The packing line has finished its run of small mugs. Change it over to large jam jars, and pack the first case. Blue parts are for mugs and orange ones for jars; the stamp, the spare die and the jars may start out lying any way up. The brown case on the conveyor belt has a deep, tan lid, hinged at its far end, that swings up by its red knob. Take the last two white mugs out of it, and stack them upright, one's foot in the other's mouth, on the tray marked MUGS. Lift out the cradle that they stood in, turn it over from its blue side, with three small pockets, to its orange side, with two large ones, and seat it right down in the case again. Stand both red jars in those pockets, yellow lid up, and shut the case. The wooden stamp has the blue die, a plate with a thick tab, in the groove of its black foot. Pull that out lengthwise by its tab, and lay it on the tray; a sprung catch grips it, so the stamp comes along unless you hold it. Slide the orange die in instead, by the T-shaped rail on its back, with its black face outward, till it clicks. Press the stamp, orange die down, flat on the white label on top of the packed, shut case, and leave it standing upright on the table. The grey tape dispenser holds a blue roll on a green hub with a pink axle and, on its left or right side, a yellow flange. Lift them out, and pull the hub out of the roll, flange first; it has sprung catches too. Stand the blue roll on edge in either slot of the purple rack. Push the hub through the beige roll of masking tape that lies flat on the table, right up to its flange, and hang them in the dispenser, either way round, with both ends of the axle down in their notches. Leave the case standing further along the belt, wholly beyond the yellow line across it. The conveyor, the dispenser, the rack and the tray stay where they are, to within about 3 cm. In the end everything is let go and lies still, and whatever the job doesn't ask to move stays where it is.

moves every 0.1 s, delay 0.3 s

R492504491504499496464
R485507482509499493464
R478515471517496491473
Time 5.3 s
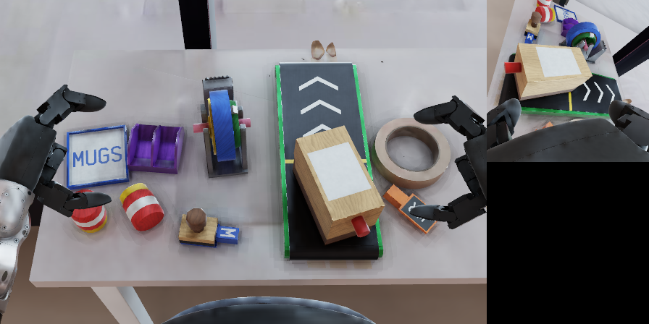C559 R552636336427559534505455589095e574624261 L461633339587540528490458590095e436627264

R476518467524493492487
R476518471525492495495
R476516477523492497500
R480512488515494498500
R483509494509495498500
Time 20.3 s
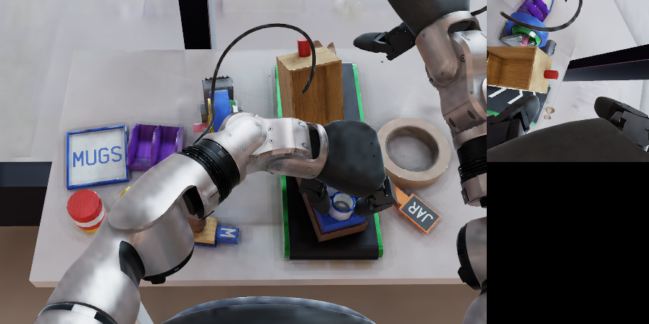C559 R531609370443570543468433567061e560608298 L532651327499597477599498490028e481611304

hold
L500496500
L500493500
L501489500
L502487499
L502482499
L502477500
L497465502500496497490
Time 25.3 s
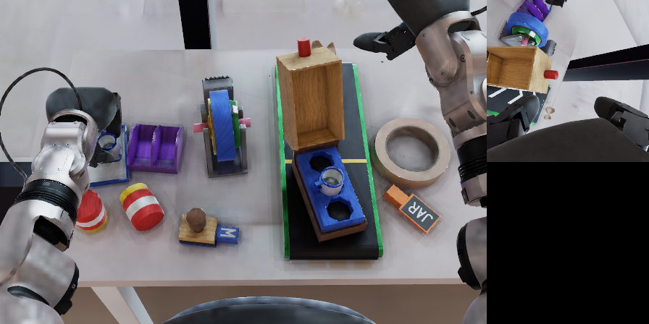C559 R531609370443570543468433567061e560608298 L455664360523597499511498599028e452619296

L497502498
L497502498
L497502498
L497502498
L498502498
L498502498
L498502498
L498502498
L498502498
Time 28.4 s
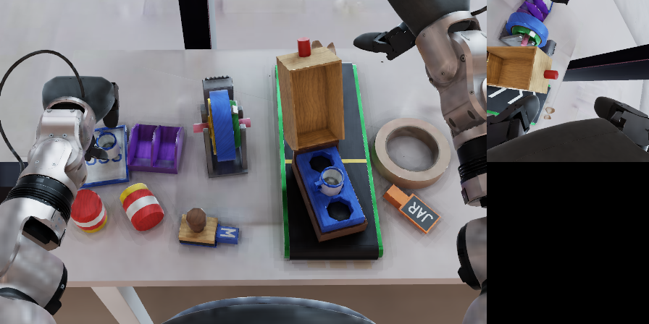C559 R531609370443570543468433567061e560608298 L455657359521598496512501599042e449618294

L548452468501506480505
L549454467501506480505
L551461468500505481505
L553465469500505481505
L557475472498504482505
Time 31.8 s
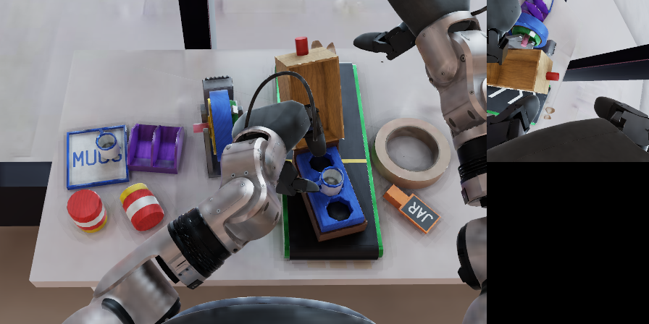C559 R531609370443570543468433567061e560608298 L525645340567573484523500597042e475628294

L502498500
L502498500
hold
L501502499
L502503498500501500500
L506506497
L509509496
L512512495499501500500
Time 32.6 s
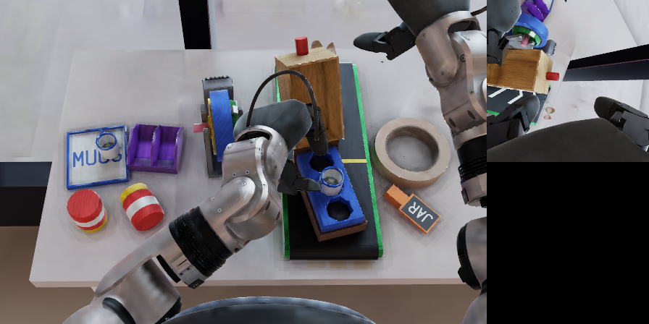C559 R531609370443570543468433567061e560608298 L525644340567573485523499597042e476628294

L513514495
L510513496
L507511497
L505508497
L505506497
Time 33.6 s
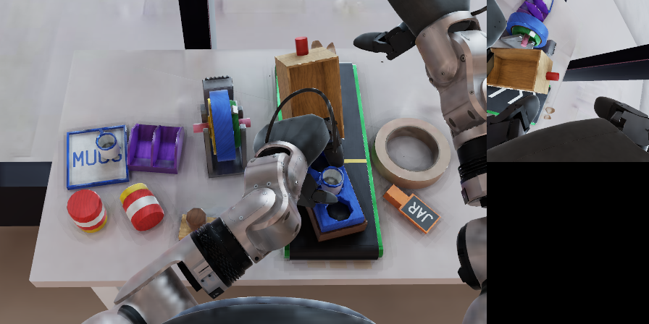C559 R531609370443570543468433567061e560608298 L531650339567572484524499597042e480628292

L501502498
L501502498
L501501499
L501501499
L501501499
L501501499
L501501498
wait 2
L500500500500501499460
L500500500500501499460
L500500500500500499468
L500500500500500500475
L500500500500500500475
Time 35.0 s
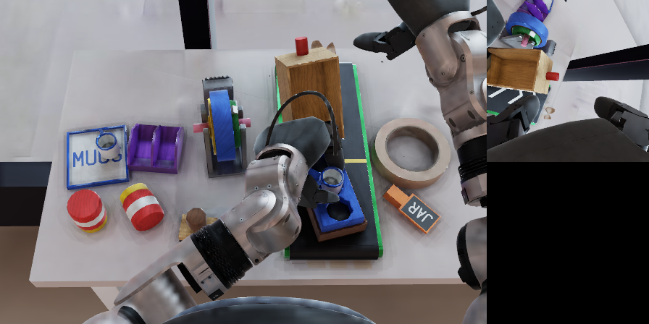C559 R531609370443570543468433567061e560608298 L531650338567572483525499597031e480629291

L500500500500500500475
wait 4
L501499500
L502498500
L501498500
L501497500
L501497500
L501496499
L501495499
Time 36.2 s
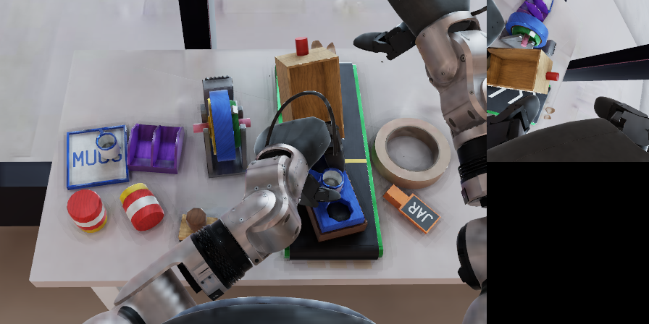C559 R531609370443570543468433567061e560608298 L531650338567572484525499597029e480629291

L501494499
L500492500
L500489501
L498483502
L496479503
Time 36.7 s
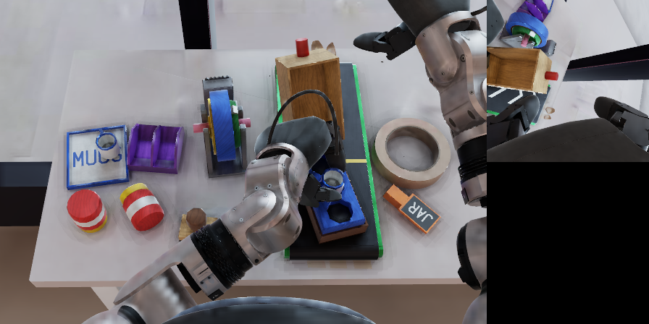C559 R531609370443570543468433567061e560608298 L532649337568572483525500597029e480628292

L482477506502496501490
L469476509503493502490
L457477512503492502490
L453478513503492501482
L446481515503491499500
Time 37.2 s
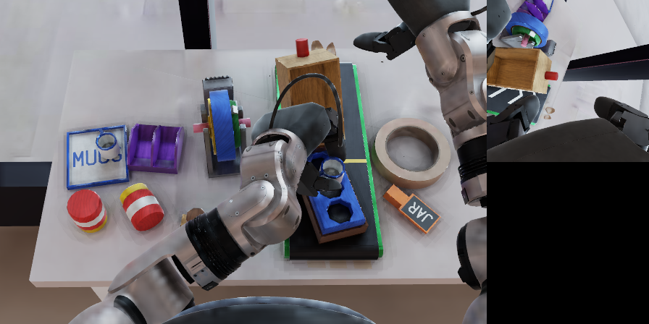C559 R531609370443570543468433567061e560608298 L528642338567572484523500597024e477627294

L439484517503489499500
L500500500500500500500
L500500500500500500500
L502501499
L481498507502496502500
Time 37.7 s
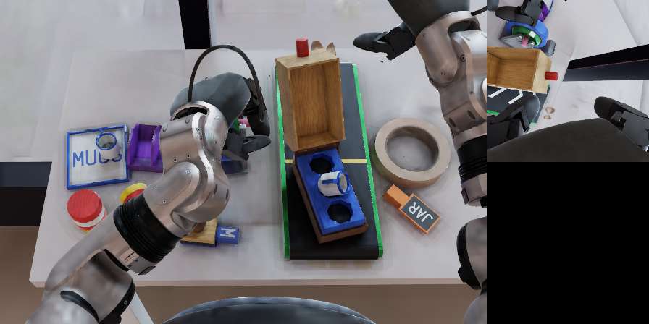C559 R531609370443570543468433567061e560608298 L507636345567574495511497599000e464625296

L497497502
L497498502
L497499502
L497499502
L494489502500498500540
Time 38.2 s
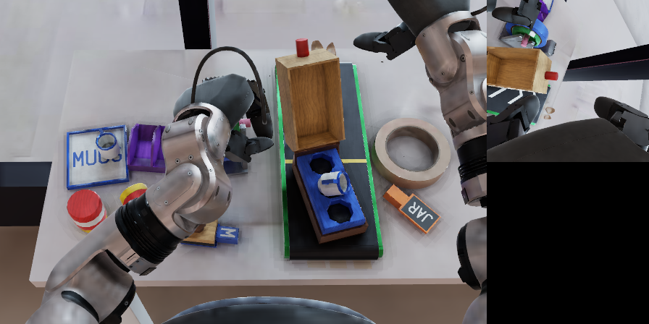C559 R531609370443570543468433567061e560608298 L508636344566575494513497599000e464625296

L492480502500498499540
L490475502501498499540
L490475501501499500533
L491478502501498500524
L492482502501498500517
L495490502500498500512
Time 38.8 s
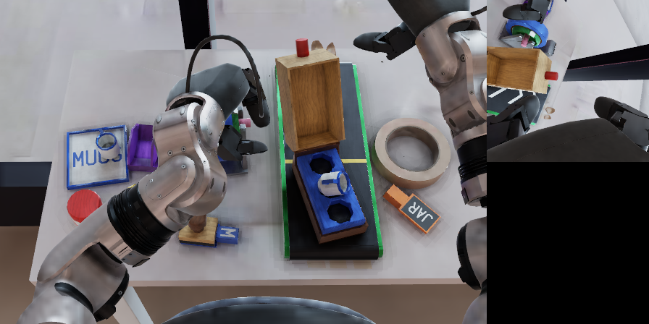C559 R531609370443570543468433567061e560608298 L507631344567574493513498599029e463623297

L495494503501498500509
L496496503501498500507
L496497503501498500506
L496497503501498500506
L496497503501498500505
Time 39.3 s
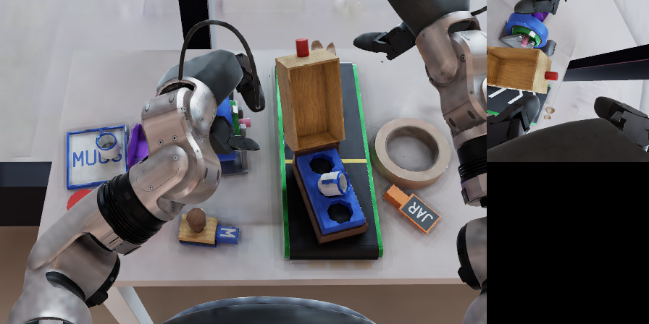C559 R531609370443570543468433567061e560608298 L505626344567574493513498599044e461619299

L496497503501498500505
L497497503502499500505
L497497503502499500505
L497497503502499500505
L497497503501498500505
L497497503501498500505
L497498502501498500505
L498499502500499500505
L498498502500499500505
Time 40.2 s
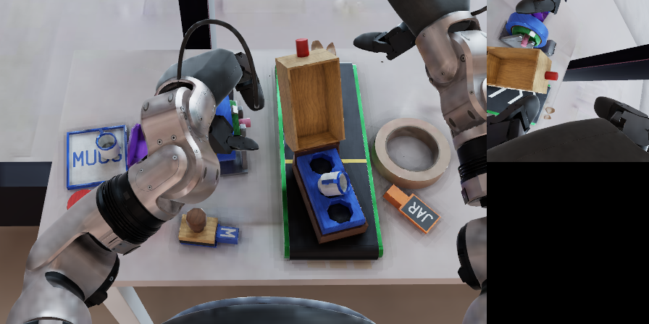C559 R531609370443570543468433567061e560608298 L505626344567574493513498599045e461619299

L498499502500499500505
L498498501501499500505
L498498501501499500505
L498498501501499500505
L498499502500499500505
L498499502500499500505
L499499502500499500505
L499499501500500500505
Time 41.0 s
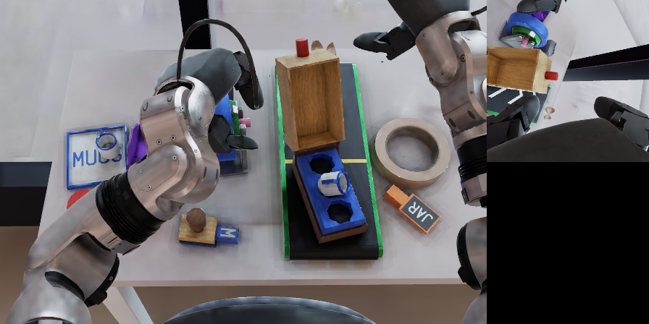C559 R531609370443570543468433567061e560608298 L505625344567574494512497599045e461619299

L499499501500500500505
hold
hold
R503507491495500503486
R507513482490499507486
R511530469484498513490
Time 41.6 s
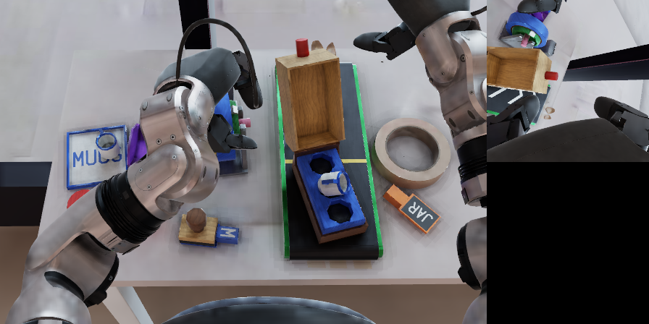C559 R531609370443570543468433567061e560609298 L505625344566575494512497599045e461619299

R512540462482498516495
R512548457481499518500
R511546456481500518500
R510544458481500519500
R510542460481501519500
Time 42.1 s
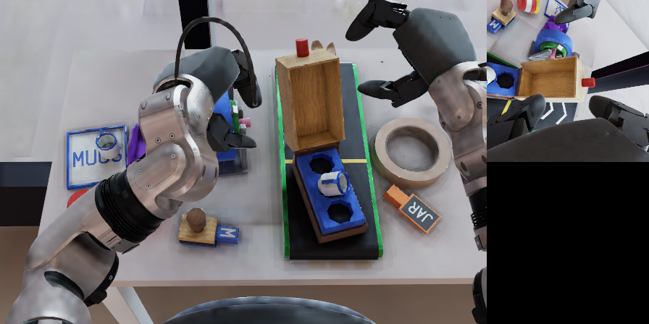C559 R535623359433568528476444579048e565617289 L505625344567574494512497599045e461619299

R506534467483501518500
R503530471485501517500
R499520480490501513500
R498517486492501509500
R498509493496501504500
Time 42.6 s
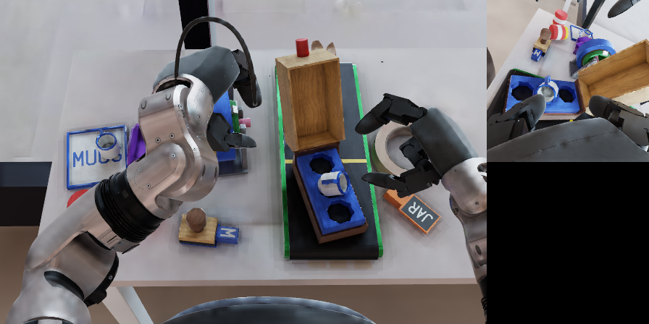C559 R539643341416553511490464593048e568627274 L505625344566574494512497599045e461619300

R500506495497500502500
R500504496
R500504496
R500504497
R501504497
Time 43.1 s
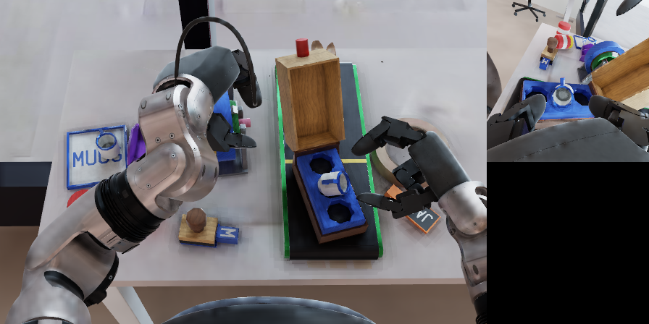C559 R538647337412546508493470595048e567629271 L505625344567574494512497599045e461619300

R500504497
R500503497
R500503497
R500503497
R500503497
R500503497
R500503497
R500503497
R500502498
R500501499
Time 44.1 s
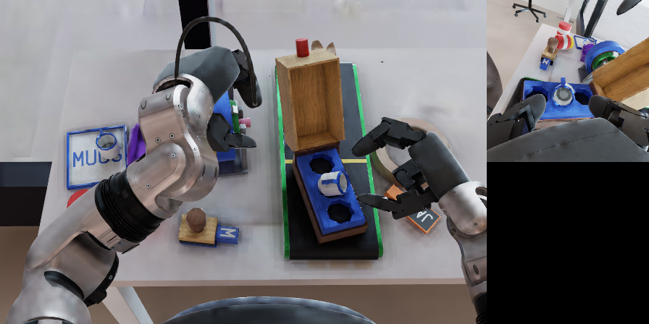C559 R538647337411546508494471595048e567629271 L505625344567574494512497599045e461619300

R499501499
hold
R492505499500501501500
R485510499
R482512499
R485511499
R490508500
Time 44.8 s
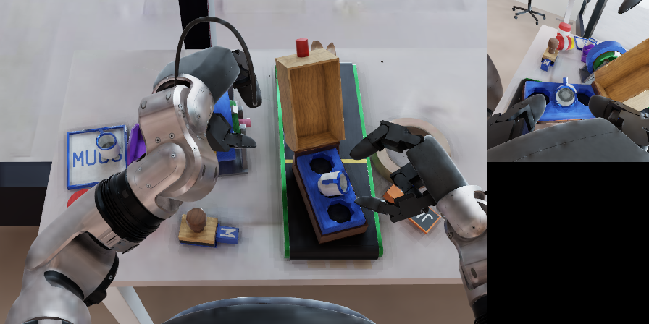C559 R536648337410544508495471596048e566629270 L505625344567574494512497599045e461619300

R492506500
R495505500
R496505499
R498505499
R498505499
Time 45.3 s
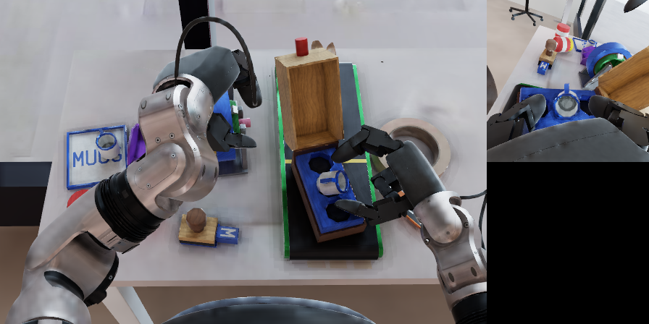C559 R531650337410543510496470595048e564631271 L505625344567574494512497599045e461619300

R498505499
R498505499
R498505498
R499505498
R500504499
R500504499
R500504499
R500504498
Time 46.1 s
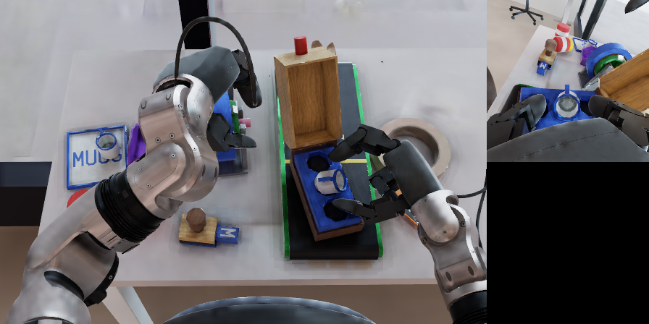C559 R531650337410543509495470595048e563631271 L505625344567574494512497599045e461619300

R500504498
R500504499
R500504499
R500504498
R500504498
R500504498499500499460
R500504498499500499460
R501503499499501500466
R501501500500501500476
R501501500500501500476
R501501499500500500476
hold
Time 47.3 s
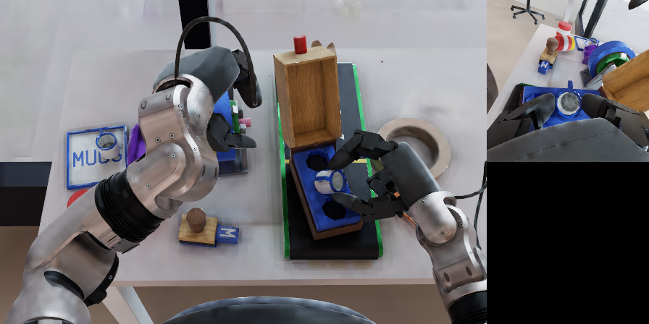C559 R530651337411544509495471595028e563631271 L505625344567574494512497599045e461619300

hold
hold
hold
R501497499
R501493499
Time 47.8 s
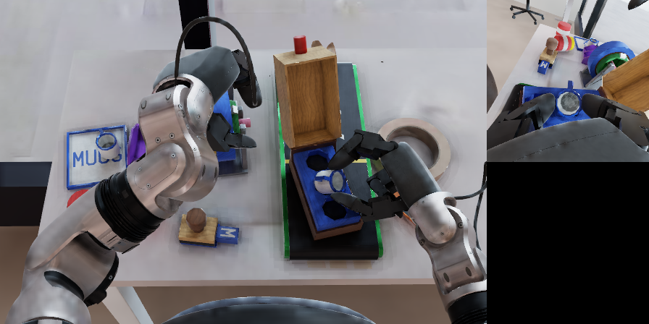C559 R530651337411544509495470595028e563631271 L505625344567574494512497599045e461619300

R501489500
R500485501
R499479502504497495490
R499474502506494490490
R498475501510488480490
R494478499513483474490
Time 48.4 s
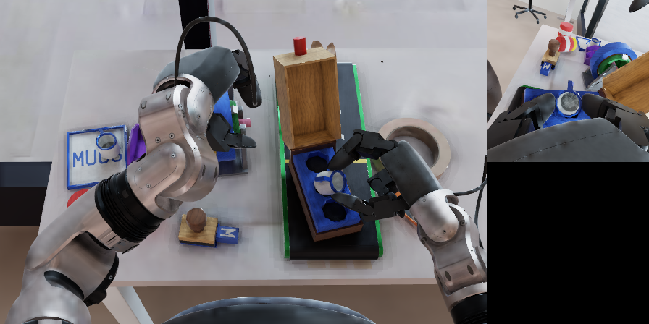C559 R530649336412546507493472596028e564631270 L505625344567574494512497599045e461619300

R493485497513480470490
R494490495513480469490
R497495493512479468490
R498498491511478468490
R502502491509478469490
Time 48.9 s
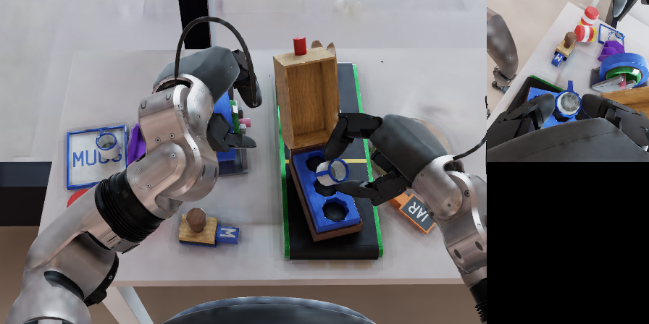C559 R529642335431572497463468587028e570624274 L505625344567574494512497599045e461619300

R503505489508479471490
R505507490506481476490
R504507491505483480490
R503507496503488486490
R503506499503492490490
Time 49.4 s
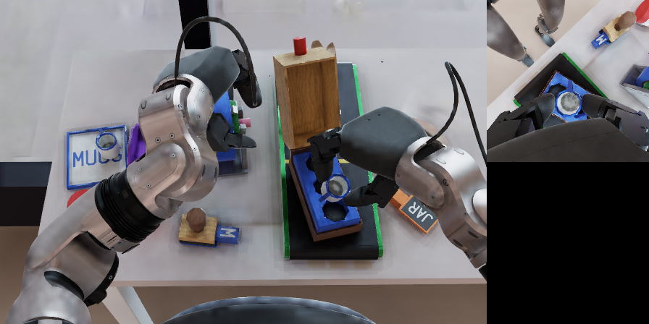C559 R530644330473596490427487567028e573618279 L505625344567574494512497599045e461619300

R502503502502496495490
R501498503503498498490
R500495505
R500494505
R499494504
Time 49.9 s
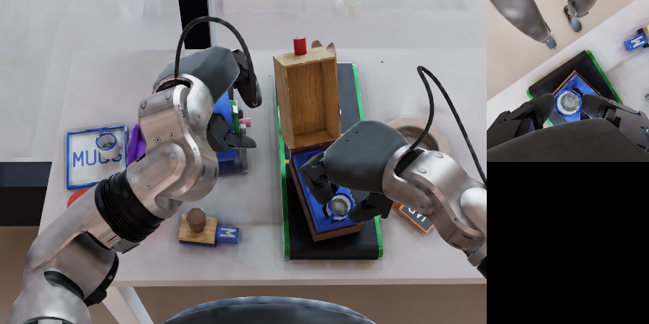C559 R531648327493599488416500554028e573616280 L505625344567574494512497599045e461619300

R499494504
R500494505
R500494505
R500494505
R500494505
R500494505
R500494505
R500495504
R500495504
R500495504
R500495504
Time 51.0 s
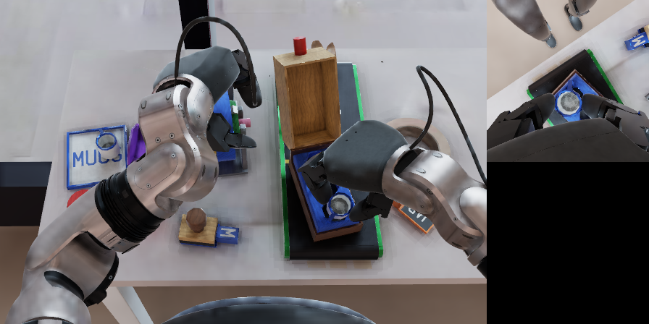C559 R531648327493599489416500554028e573616281 L505625344567574494512497599045e461619300

R500495504
R500496503
R501497502
R500498501
hold
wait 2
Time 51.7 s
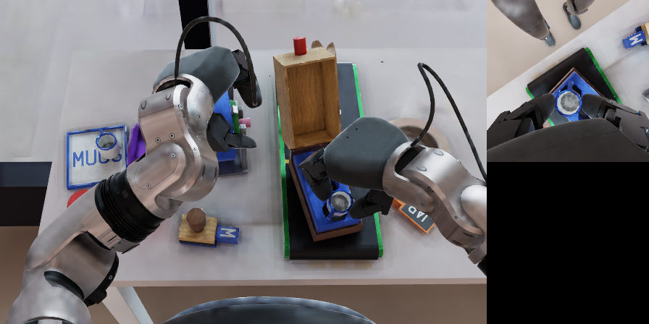C559 R531647328493599491416499554028e573616281 L505625344567574494512497599046e461619300

R499502501500501501490
R498505502499502501490
R498509502
R499512501
R499512500
R500513498
R501512497
R502512495497501498490
R502512494496501498490
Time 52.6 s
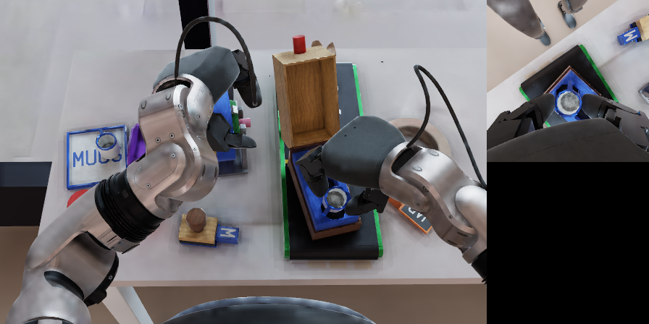C559 R530649330490599493417496555028e572617281 L505625344567574494512497599046e461619300

R502512494496501498490
R502512494496501498490
R503512494496501498490
R503512494496501498490
R503512493496501497490
R503512493495501497490
R503512493495501497490
R503511494495501498490
R503511494495501498490
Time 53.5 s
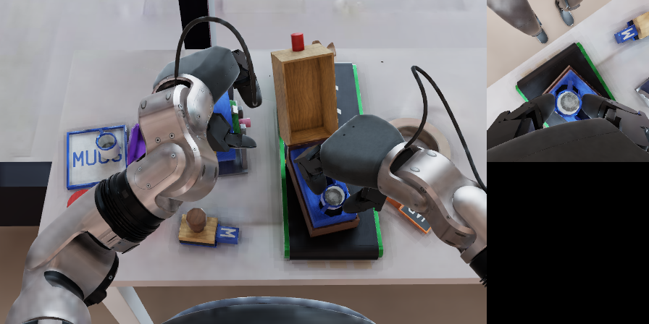C559 R530649331490599495417494555028e572617281 L505625344567574494512497599046e461619300

R503511494495501498490
R502508495497500498490
R502504496498500499490
R501501498
R501498499499500499490
R502496499498501500490
R502493499497501500490
R502493498496501500490
R502494498496500500490
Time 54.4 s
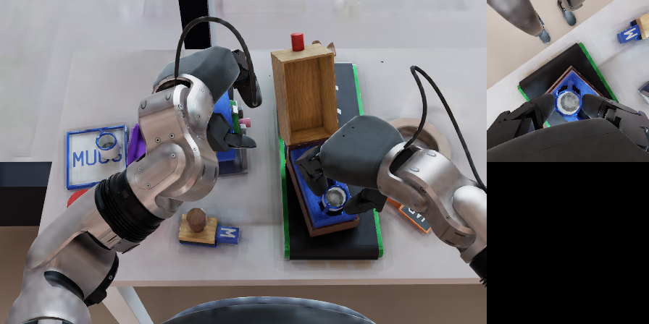C559 R530649330492599494417497555028e572617281 L505625344567574494512497599046e461619300

R502497498
R501498499
hold
hold
hold
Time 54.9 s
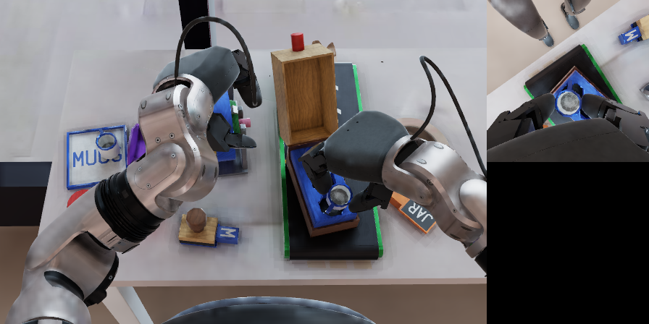C559 R531647330492599490417499556028e573615282 L505625344567574494512497599046e461619300

hold
hold
R498500502
R497500504499501501490
R496500505
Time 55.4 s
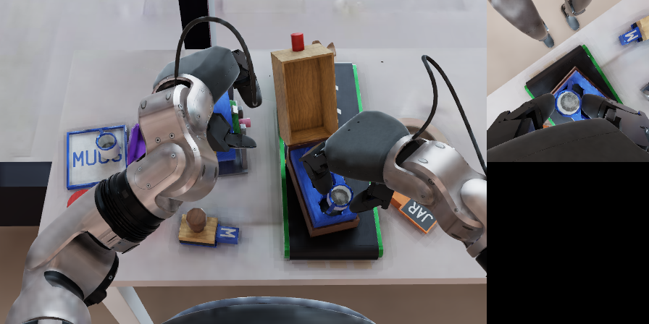C559 R531647330492599489417499556028e573615282 L505625344567574494512497599046e461619300

R495501504
R497502502
R498502500
R498502499
R498502499
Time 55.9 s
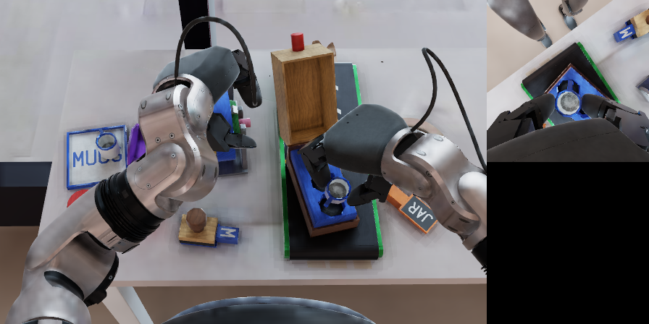C559 R531646332491599489418498557028e572615283 L505625344567574494512497599046e461619300

R498502499
R498502499
R498501499
R498501499
R498501499
R498501499
R498501499
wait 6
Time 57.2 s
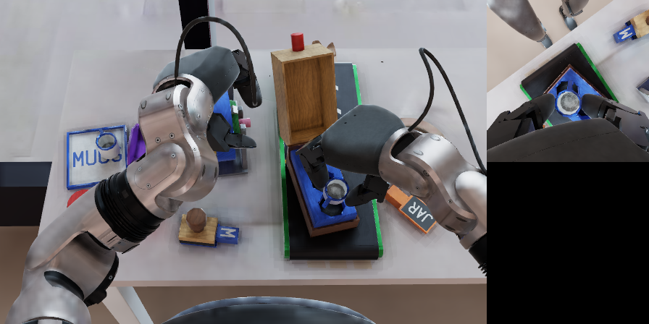C559 R530647332491599488418499557028e571616284 L505625344567574494512497599046e461619300

hold
R501503500
R501506500499500500490
R501510500
R502512500
R502512500
R503512499
R503512498
R504511496497501498490
R504511495496501498490
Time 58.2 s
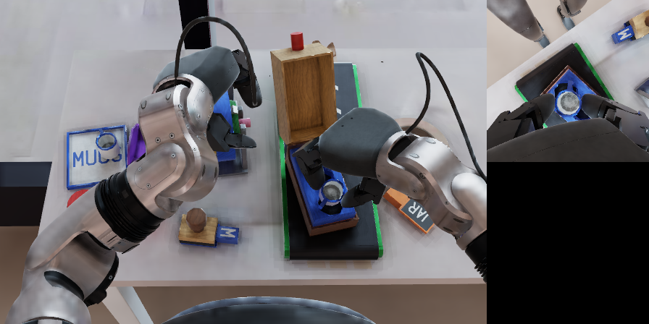C559 R529648332489599490417496556028e571616284 L505625344567574494512497599046e461619300

R505511495496501498490
R505511495496501498490
R505511495496501498490
R505511495496501497490
R505511495496502497490
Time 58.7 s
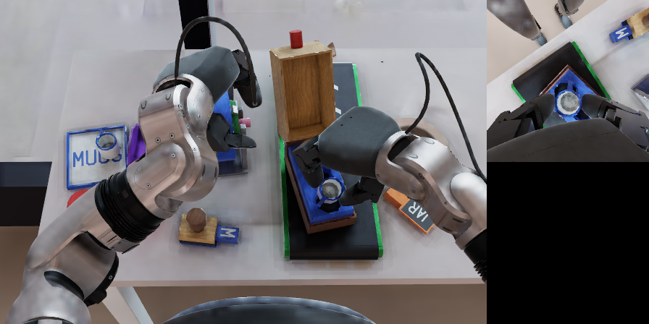C559 R529648333488599491417495555028e570616284 L505625344567574494512497599046e461619300

R505511495496502497490
R505511495496502498490
R505511495496501498490
R505511495496501497490
R505511494496501497490
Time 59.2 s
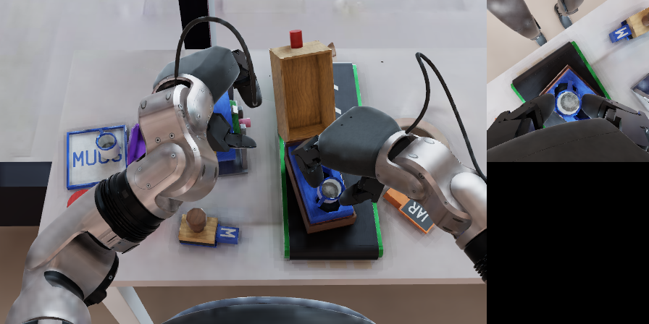C559 R529648333488599491417494555028e570616284 L505625344567574494512497599046e461619300

R504508496497501498490
R503504497
R502501498499501499490
R501498499
R502496499
R503494498498501500490
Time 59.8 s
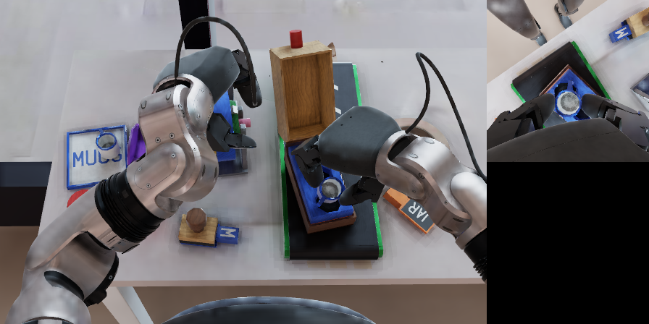C559 R529648333488599491417495555028e570616284 L505625344567574494512497599046e461619300

R504494498497501500490
R504495497496502500490
R504496498
R503497500
R502498501
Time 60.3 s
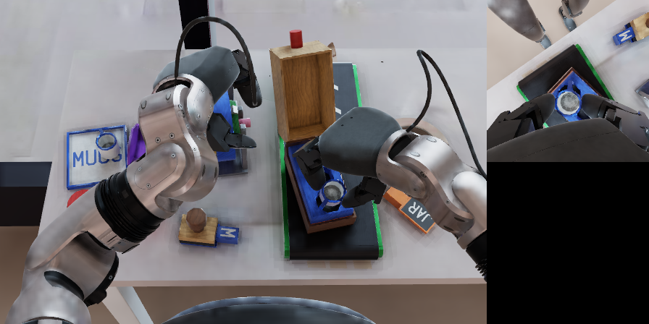C559 R530648331490599488417498555028e571616284 L505625344567574494512497599046e461619300

R502499501
R502499501
R502499501
R502499501
R502499501
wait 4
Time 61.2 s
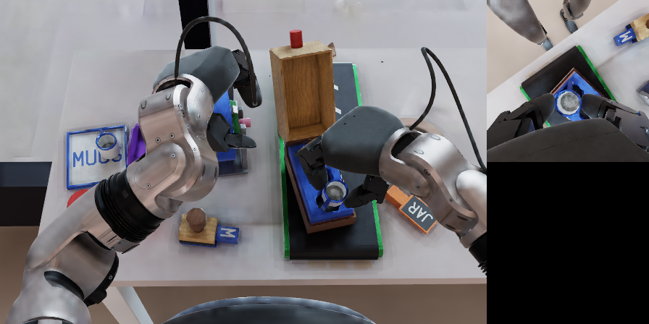C559 R530647331490599487417499556028e571616284 L505625344567574494512497599046e461619300

hold
R499503501
R497506503499501500490
R497509503
R497511502
R498511501
R498512500
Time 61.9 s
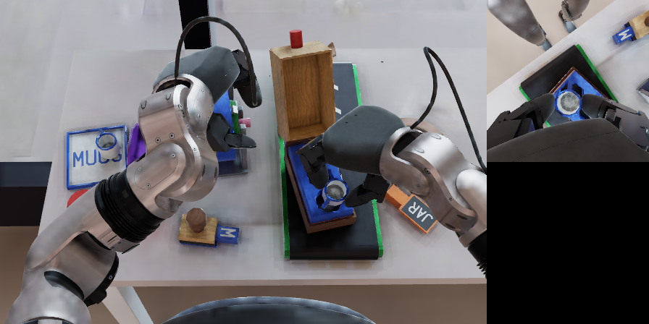C559 R530648332488598486418499558028e571616284 L505625344567574494512497599046e461619300

R499511498
R501508498
R501506498
R501506498
R501506498
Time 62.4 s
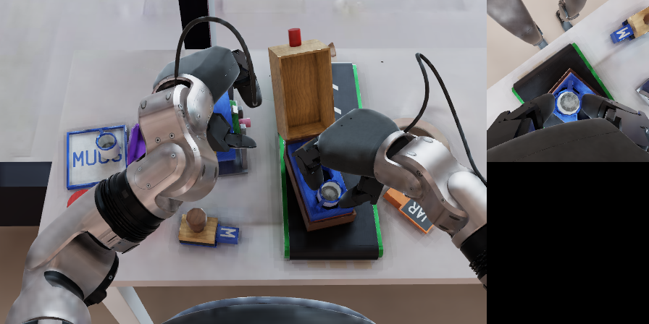C559 R529650333487598486418497557028e570617285 L505625344567574494512497599046e461619300

R501506498
R501506498
R501506498
R501506498
R501506498
R501506498
R501506498
R501506498
R501505498494500499490
R501504499490500500490
R501503499486500501490
R501503499485500501490
R501502499485500501490
R501501499485500501490
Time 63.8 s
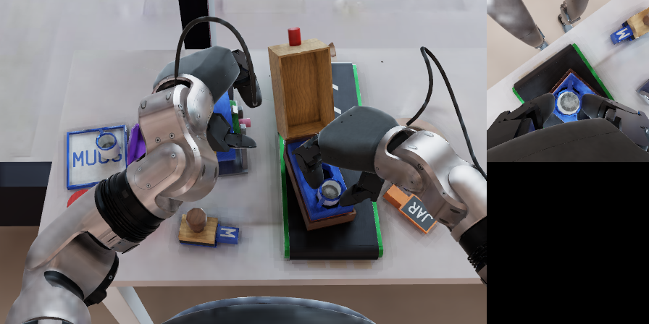C559 R529650333486597481418499557028e569616286 L505625344567574494512497599046e461619300

R500504498489499500490
R500507498494499500490
R499507498497499499490
R499506497
R499506497
